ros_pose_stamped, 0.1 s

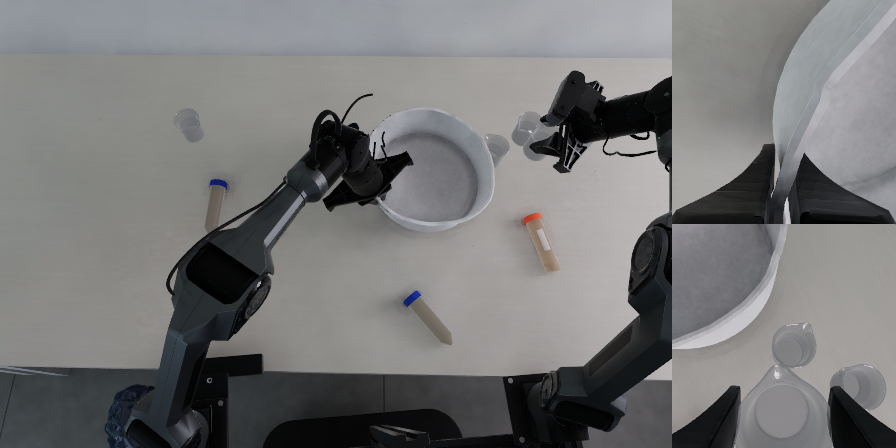R 433 -340 185, 34 43 -84, 86 -51 8, 51. L 376 -50 109, 5 -29 -96, 34 -90 29, 9. Camera 4 37 959, 35 -1 -94, -7 -100 -2
right_pose: {position: {x: 0.4332, y: -0.3404, z: 0.1854}, orientation: {x: -0.828, y: -0.483, z: -0.263, w: 0.104}}
right_gripper: {position: 0.0513}
left_pose: {position: {x: 0.3764, y: -0.0496, z: 0.1086}, orientation: {x: 0.974, y: 0.172, z: -0.002, w: 0.149}}
left_gripper: {position: 0.0089}

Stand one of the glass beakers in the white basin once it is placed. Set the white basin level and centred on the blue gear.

right_pose: {position: {x: 0.4333, y: -0.3404, z: 0.1854}, orientation: {x: -0.828, y: -0.484, z: -0.263, w: 0.104}}
right_gripper: {position: 0.0411}
left_pose: {position: {x: 0.3741, y: -0.0526, z: 0.1092}, orientation: {x: 0.968, y: 0.188, z: -0.024, w: 0.165}}
left_gripper: {position: 0.0000}
